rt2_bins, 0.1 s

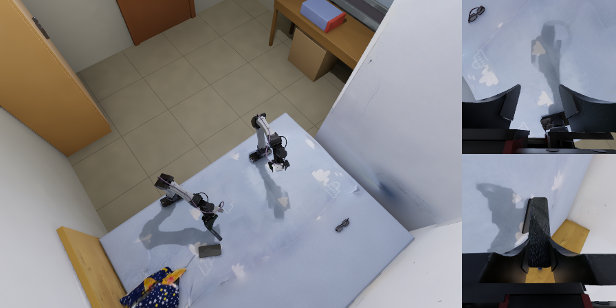R 365 -255 145, 77 7 -63, 62 10 77, 36. L 264 369 261, 69 -17 -70, -37 -92 -15, 87. Camera 731 -286 2039, -38 21 -90, 48 88 0

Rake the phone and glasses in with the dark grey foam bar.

0 125 141 128 134 121 148 255 130 116 122 134 113 111 0
